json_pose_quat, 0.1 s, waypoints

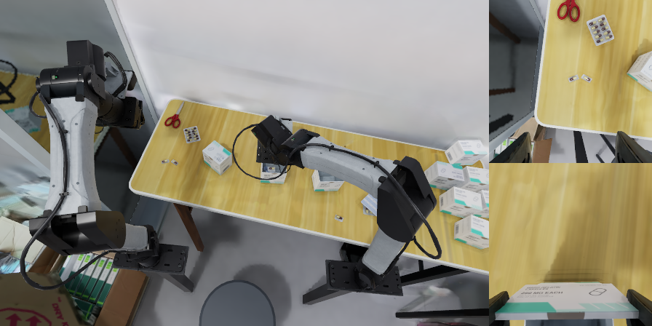R 328 -34 123, 57 3 -82, 3 -100 -1, 79. L 271 355 301, 44 -1 -90, 0 -100 2, 56. Camera -156 41 862, 51 2 -86, 9 -100 2
{"right": {"position": [0.328, -0.034, 0.123], "rotation": [0.010, -0.955, -0.012, -0.296], "gripper": 0.079}, "left": {"position": [0.271, 0.355, 0.301], "rotation": [0.007, 0.974, 0.003, 0.227], "gripper": 0.056}}

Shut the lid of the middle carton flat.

{"right": {"position": [0.318, -0.030, 0.123], "rotation": [0.011, -0.876, 0.009, -0.482], "gripper": 0.073}, "left": {"position": [0.272, 0.355, 0.302], "rotation": [0.010, 0.974, 0.003, 0.225]}}
